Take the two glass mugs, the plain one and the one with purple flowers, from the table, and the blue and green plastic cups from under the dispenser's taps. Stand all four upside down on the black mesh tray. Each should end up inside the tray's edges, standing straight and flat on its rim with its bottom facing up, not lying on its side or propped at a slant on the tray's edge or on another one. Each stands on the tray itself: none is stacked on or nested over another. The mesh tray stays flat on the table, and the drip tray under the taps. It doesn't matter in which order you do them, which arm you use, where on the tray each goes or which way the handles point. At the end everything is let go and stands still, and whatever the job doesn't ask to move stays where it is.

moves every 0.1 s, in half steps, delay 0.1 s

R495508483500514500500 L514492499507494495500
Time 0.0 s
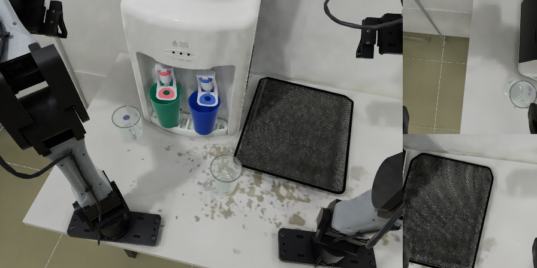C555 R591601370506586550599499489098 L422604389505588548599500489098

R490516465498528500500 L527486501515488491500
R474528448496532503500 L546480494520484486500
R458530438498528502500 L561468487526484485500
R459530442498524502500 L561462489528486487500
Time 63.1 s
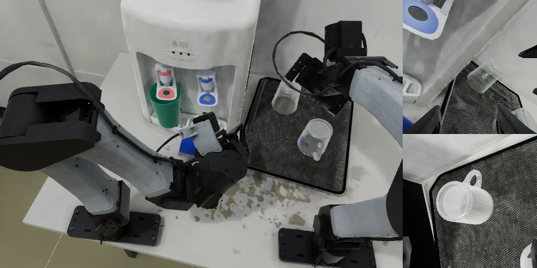C555 R570643388499578562580538453096 L522646359532518593576437486044

R500506498 L500502500500500502506
R500506498
R500504498 L500500500500500500506
hold
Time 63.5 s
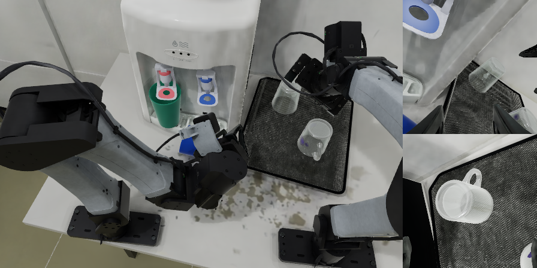C555 R569644388499579561580538453096 L522647359532518593577438485039

L500498500500500500506
L500498500500500500506
hold
L500498500500500500506
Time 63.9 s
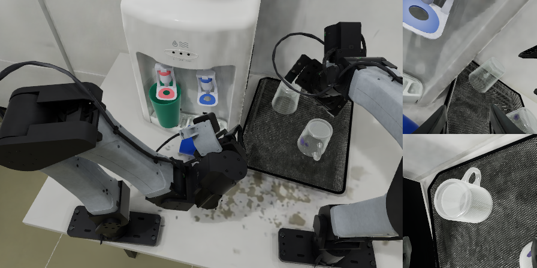C555 R569644388499579561580538453096 L522647359532518593577438485035

hold
L500498500500500500506
L500498500500500500506
hold
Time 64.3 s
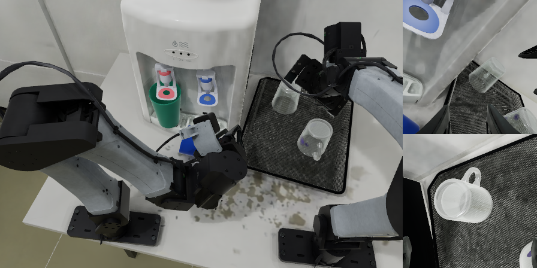C555 R569644388499579561580538453096 L522647359532518593577438485030

L500498500500500500506
hold
L500498500500500498506
L500498500500500498506
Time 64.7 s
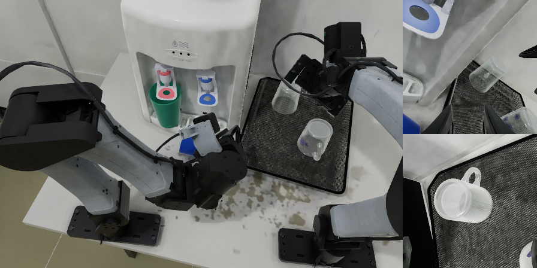C555 R569644388499579561580538453096 L522647359532518593577438485024

hold
L500500500500500498506
hold
L502500500500500500506
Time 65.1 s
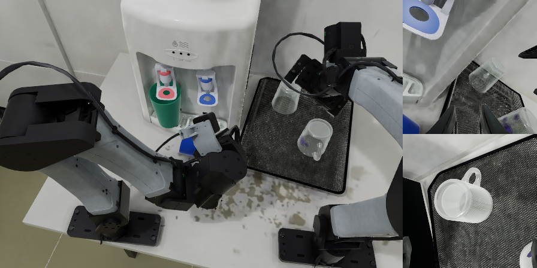C555 R569644388499579561580538453096 L522646359532518593577438485020

L502500500500500500506
hold
L500500500500500500506
hold
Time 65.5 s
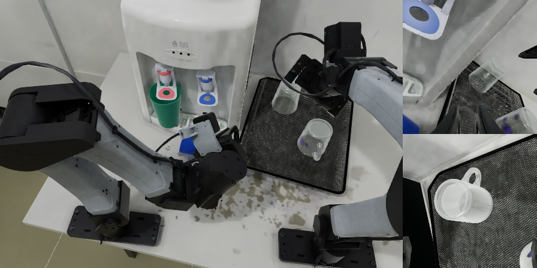C555 R569644388499579561580538453096 L522646359532518593577438485015

L500500500500500500506
L500500500500500500506
hold
L500500500500500500506
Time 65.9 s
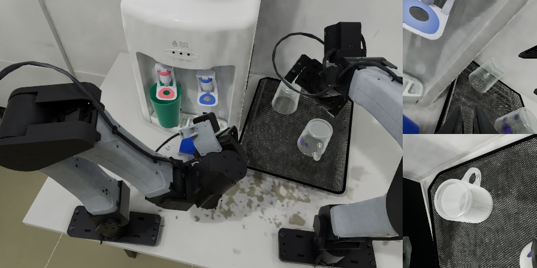C555 R569644388499579561580538453097 L522646359532518593577438485011

hold
L500500500500500500506
L500500500500500500506
hold
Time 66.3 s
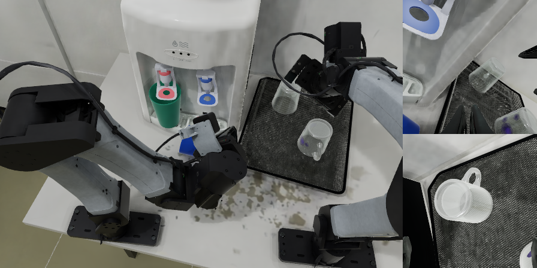C555 R569644388499579561580538453097 L522646359532518593577438485005

L500500500500500500506
hold
L500500500500500500506
L500500500500500500506
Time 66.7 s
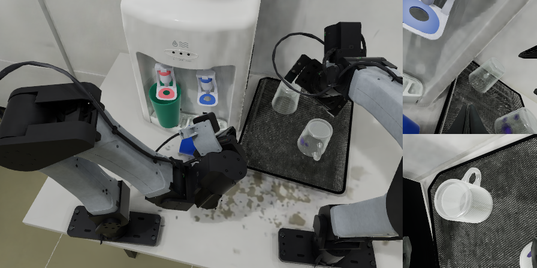C555 R569644388499579561580538453097 L522646359532518593577438485001

hold
L500500500500500500506
hold
R492500499503488495500 L484484501504496499500
R484500499505476493500 L468468502508492501500
R477500496508468488500 L450448503511490496500
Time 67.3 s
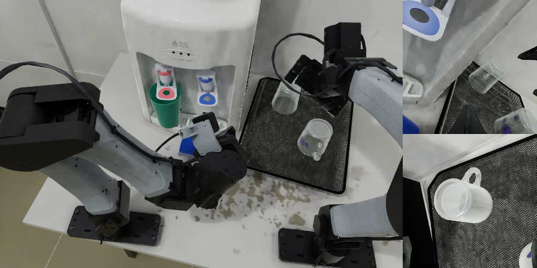C555 R569645388497579561583536457097 L520643360531515594575435486000

R473494495510462488500 L437442501513488496500
R475488496512466490500 L445454500510490498500
R469484495514464489500 L447454499509490496500
R466484492516460489500 L447454499509490494500
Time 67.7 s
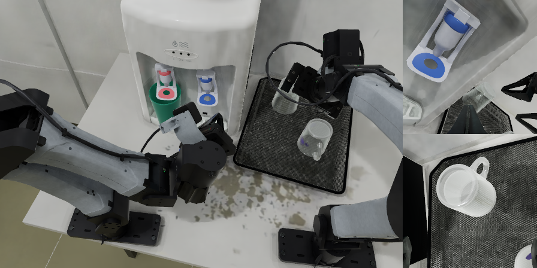C555 R566646387492578562589533470097 L512633360527508596570430486000

R466486492514462489500 L451460499507492495500
R461486487516458487500 L457462498505494493500
R457486485518454487500 L463466497505496493500
R451488478520448484500 L477482496
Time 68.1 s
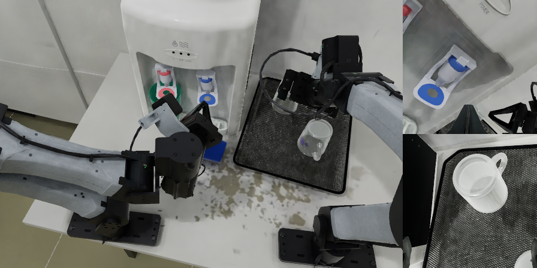C555 R562647384485576563595528489097 L504624360522502598563423487000

R449488477522446484500 L491496496
R446488473522444484500 L502510498500504510500
R446490469522444484500 L508514497500504510500
R445490467522444484500 L508512497500504510500
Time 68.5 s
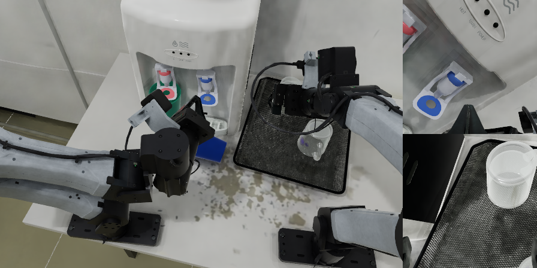C555 R555648380474573564597521515097 L502622360521501598561422488000

R445492465522444484500 L508510497499504506500
R443496464522442486500 L506510497499504506500
R443498464522442486500 L504508499
R442502462522442486500 L504504499
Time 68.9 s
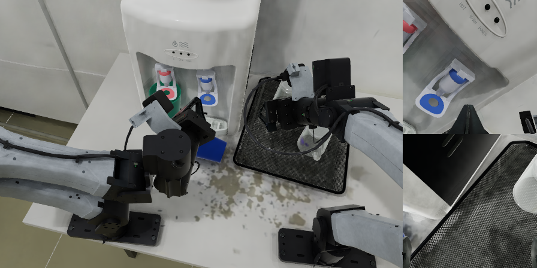C555 R548649374463571561590511542097 L502623360521501598563424487000

R442504462522442488500
R442506462522444488500
R442508462523444490500
R442508462523444490500
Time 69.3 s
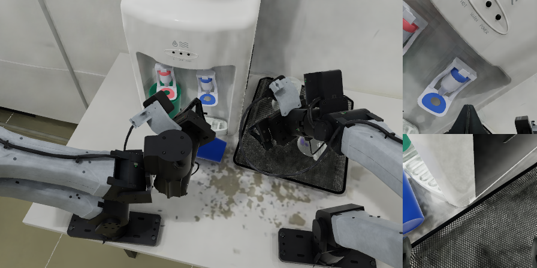C555 R540653368453569554576501565097 L502623360521502598564424487000

R443510464523444490500
R443512464525444491500
R443514466525444493500
R459508477518460497500
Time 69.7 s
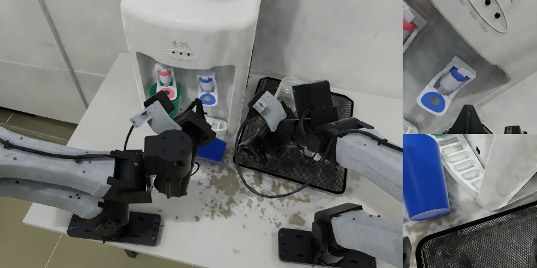C555 R532657362443568547556490582097 L503623360522502598564424487000

R462508480516466497500
R463508484514472499500
R462514480512472500500
R471508487508480501500
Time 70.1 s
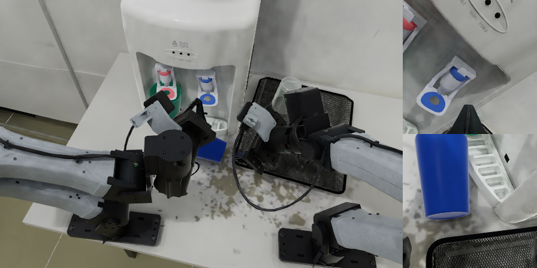C555 R528660359439567542543484589097 L503623360522502598564424487000

R476504492505486503500
R479502494503488504500
R478508492500488502500
R480510489500488502500
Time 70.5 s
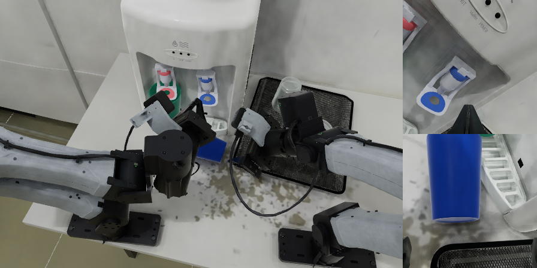C555 R526662358437567540538482591097 L503623360522502598564424487000

R480510489500490502500
R480510489500490502500
R482506489498492502500
R486502492500494502500
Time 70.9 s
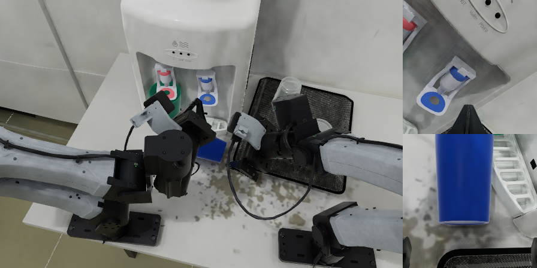C555 R523664357436567537534482592097 L503623360522502598564424487000

R491498496
R493498495
R495498495
R495498495
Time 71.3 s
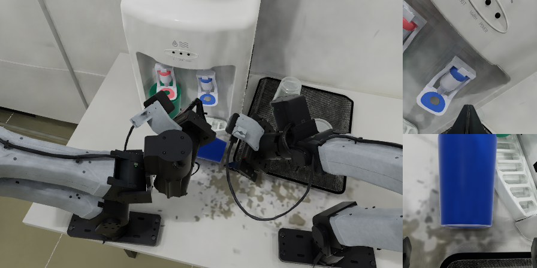C555 R523664357436567537534481592097 L503623360522502598564424487000

R495500495
R495500495
R497500496
hold
hold
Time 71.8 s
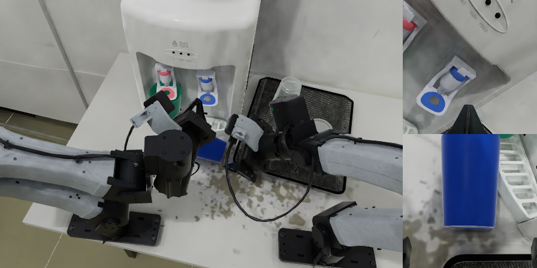C555 R522664356435567536533481593097 L503623360522502598564424487000

hold
hold
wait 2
R486500511503504504495
R471502519505508505495
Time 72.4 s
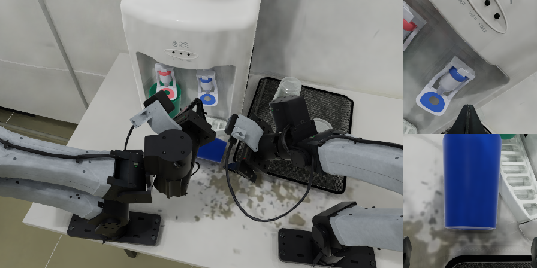C555 R522664356434566536533481593095 L503623360522502598563424487000

R461516521505508503495
R464524525502508502500
R475520529504510501500
R481514530506510501500
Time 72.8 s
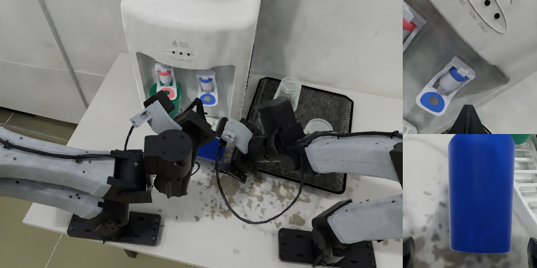C555 R515669357434567535532484593091 L503623360522502598563424487000

R481506530508508501500
R483506528506508501500
R488502524506508501500
R490498522506506501500
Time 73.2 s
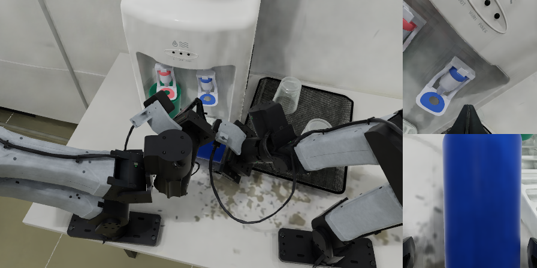C555 R513672358434567535533483593091 L503623360522502598563424487000

R490498522506506501500
R487504519
R487506519502504500500
R487504519
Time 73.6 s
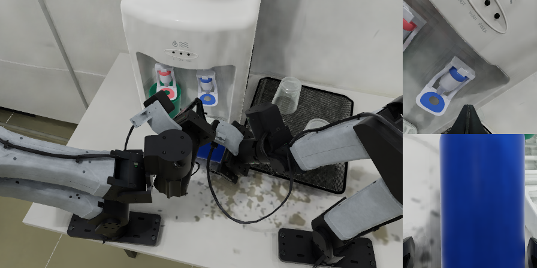C555 R512673359434567535533483593091 L503623360522502598563424487000

R491498520504506499500
R491490520506506501500
R492486522506506501500
R494488521506504501500
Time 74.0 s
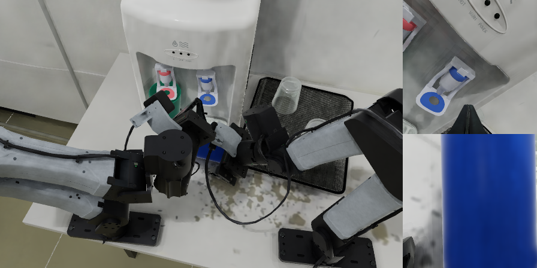C555 R512674359434567535533484593091 L503623360522502598563424487000

R495488519504504499500
R495490519504504499500
R497492517
R501500508
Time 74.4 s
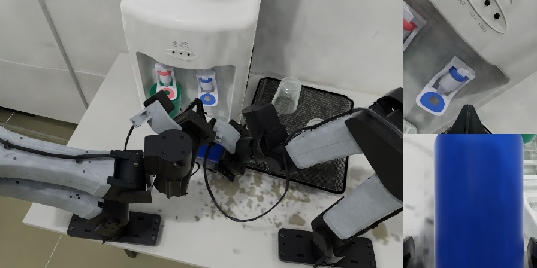C555 R511672361434565537534482592091 L503623360522502598563424487000

R502504502
hold
hold
hold
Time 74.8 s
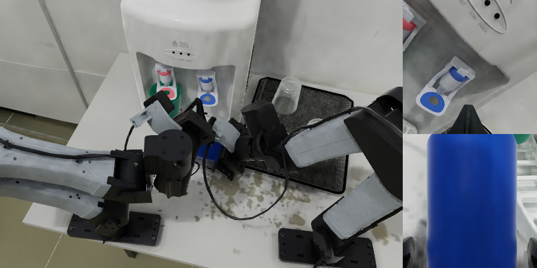C555 R511673362435566538535481592091 L503623360522502598563424487000

hold
R500502498500500500495
R500502498500500500495
R500500498500500500491
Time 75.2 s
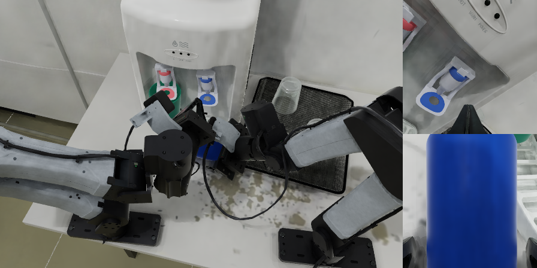C555 R511673362435566538535482592086 L503623360522502598563424487000

R500500498500500500491
R500500498500500500491
R500500498500500500491
R502500500500500500491
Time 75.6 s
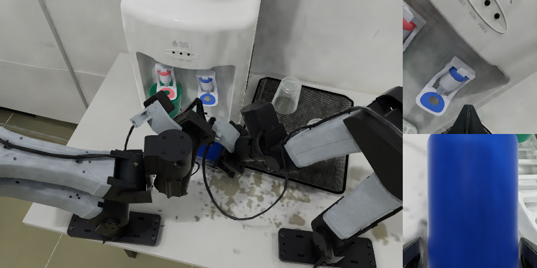C555 R511673362435566538535482592073 L503623360522502598563424487000

R502500500500500500491
R502500500500500500491
R502500500500500500491
R502500500500500500491
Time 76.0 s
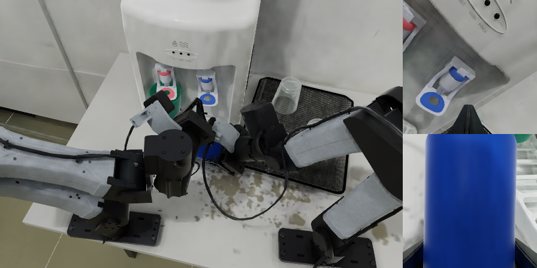C555 R511673362435566538535482592062 L503623360522502598563424487000

R502500500500500500491
R502500500500500500495
R502500500500500500495
R504504497498500498495
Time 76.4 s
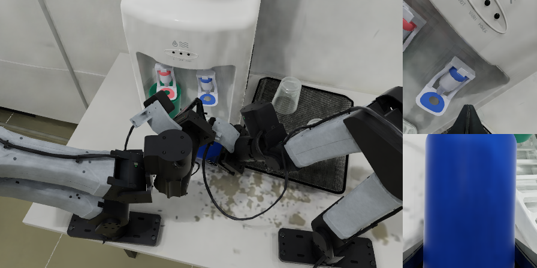C555 R511673362435566538535482592062 L503623360522502598563424487000

R505506493498500498506
R506496489495500497500
R509488484491502497500
R513468479486506499500
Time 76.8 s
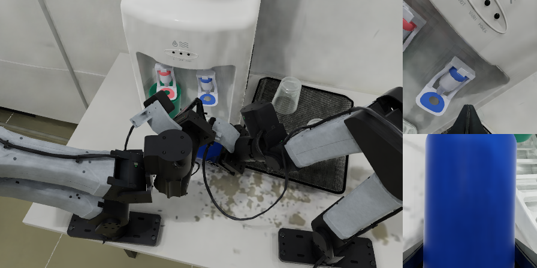C555 R511673361436567537535483592062 L503623360522502598563424487000

R512452477482512503500
R512436474473518509500
R510432468466524512500
R513446459457528512500
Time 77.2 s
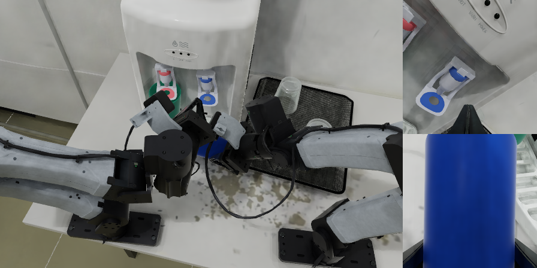C555 R514662357436568536544494590062 L503623360522502598563424487000

R516460452451530511500
R517472450449530509500
R517474450447530512500
R518470454450532513500
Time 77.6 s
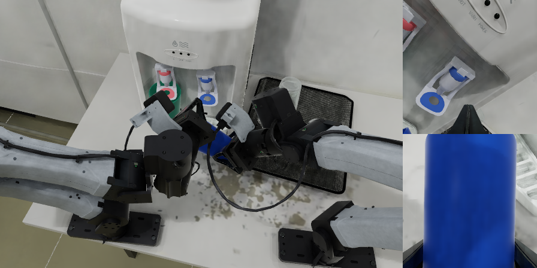C555 R517657351438572531557515581062 L503623360522502598563424487000

R519468458452534515500
R520464464454536514500
R523464467456536514500
R526462473458538514500
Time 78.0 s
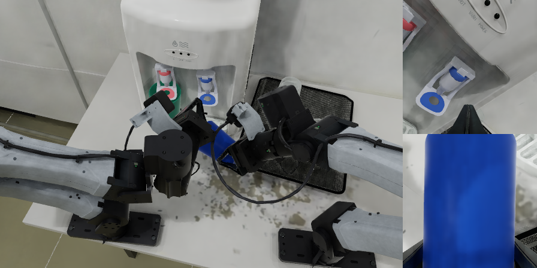C555 R521653346439575526569533564062 L503623360522502598563424487000

R528460477460540513500
R531458478462540515500
R531458482462540517500
R534456488465542519500
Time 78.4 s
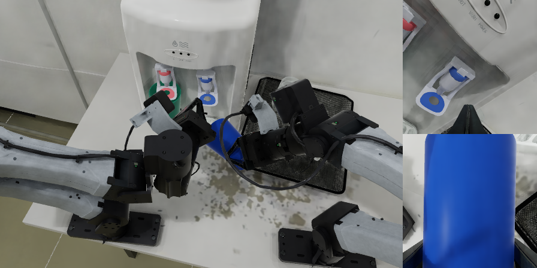C555 R525648344440575527577546544062 L503623360522502598563424487000

R535454492467542518500
R536452496471542519500
R534450498473542519500
R535450502475542519500
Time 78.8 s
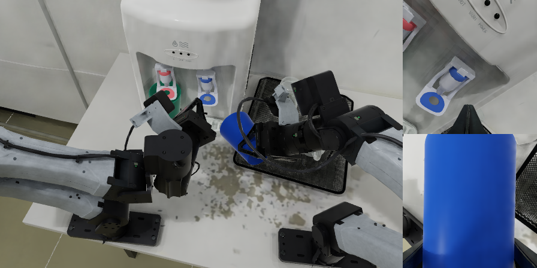C555 R532643345441575531581556518062 L503623360522502598563424487000

R535450504477542520500
R536450508477544520500
R536450508478542522500
R535450512478542522500
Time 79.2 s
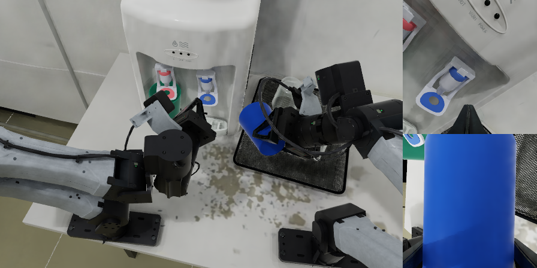C555 R539636347444574537577563491062 L503623360522502598563424487000

R533452514478540522500
R532454519476540523500
R530458521474538523500
R531462525472538523500
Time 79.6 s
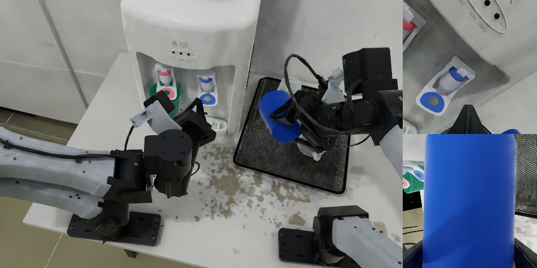C555 R546629351447573544566568467062 L503623360522502598563424487000

R529466527470536526500
R530466529470536526500
R528470534470534528500
R527474536468534528500
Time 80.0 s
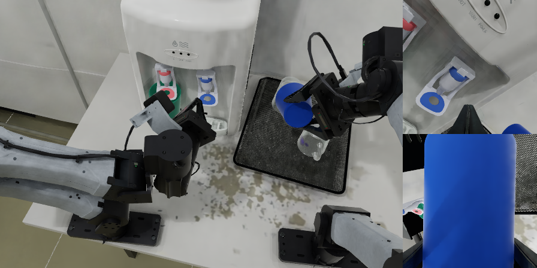C555 R554626358448575542546566440062 L503623360522502598563424487000

R527476536468532528500
R527482540468532528500
R530486541467530530500
R530494543467530530500
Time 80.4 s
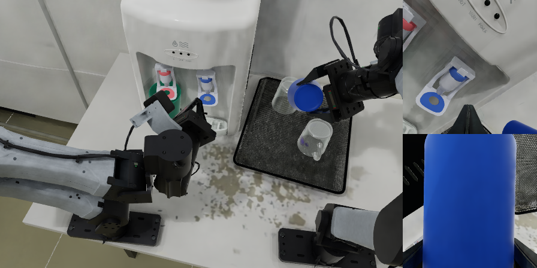C555 R559625365447575540529560425062 L503623360522502598563424487000

R530496545465530531500
R530502545465528531500
R533504547465530533500
R534512545465530533500
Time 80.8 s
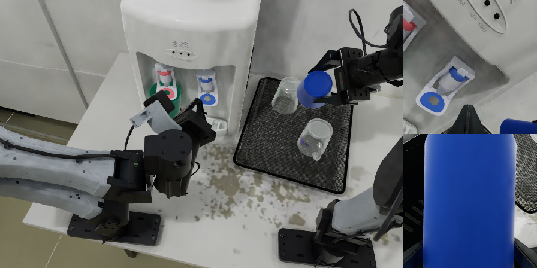C555 R567627375444575535506546411062 L503623360522502598563424487000

R536516544465530533500
R536522544463528533500
R539528546464528535500
R538538542464528535500
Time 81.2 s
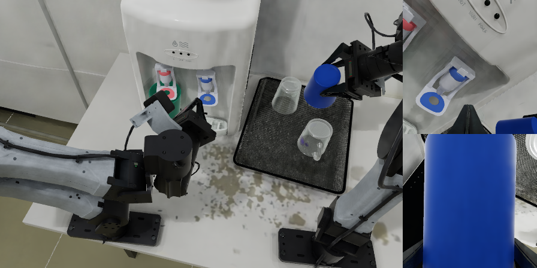C555 R574632382440573532489531406062 L503623360522502598563424487000

R535542538464526535500
R520528523472520527500
R516524520478516524500
R513522514482514522500
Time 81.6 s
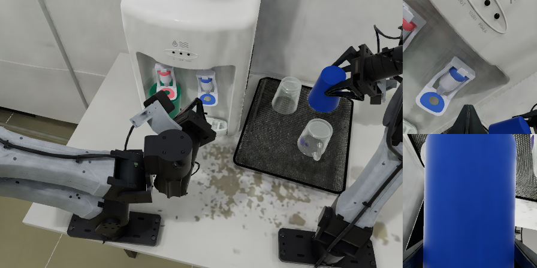C555 R580640388435571528475515404062 L503623360522502598563424487000

R515524516483512519500
R515528514483512519500
R505514507488508514500
R503510506490506514500
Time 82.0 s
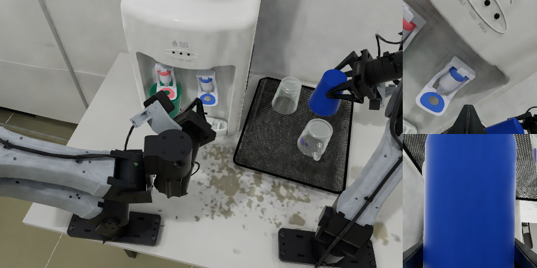C555 R583645390433569527469507405062 L503623360522502598563424487000

R501508504494504511500
R501512504492504512500
R500516502492504512500
R500516502492504512500
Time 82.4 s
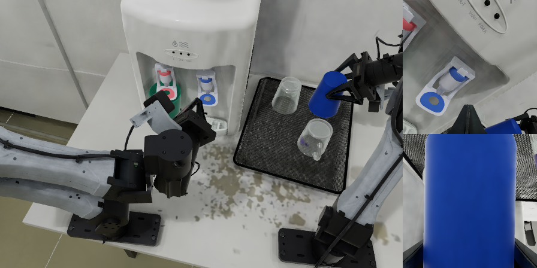C555 R584647391432568526468504405062 L503623360522502598563424487000

R502516502492504512500
R502516500492504512500
R500510500494504511500
R498504500496504509500
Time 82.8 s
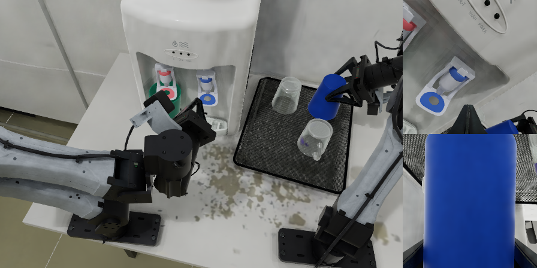C555 R584649391431568525467502406062 L503623360522502598563424487000

R496500499497504509500
R493500497496502509500
R493500495496502509500
R493500495496502509500
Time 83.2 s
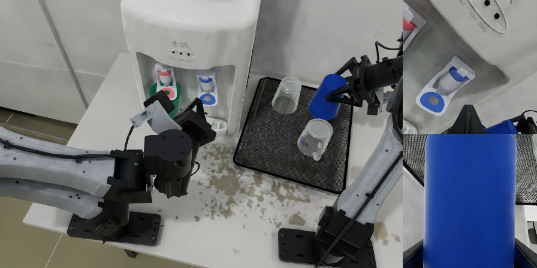C555 R585649392431568526467503406062 L503623360522502598563424487000

R493500495496502509500
R495502493495502507500
R495504493495500507500
R497502492495500505500
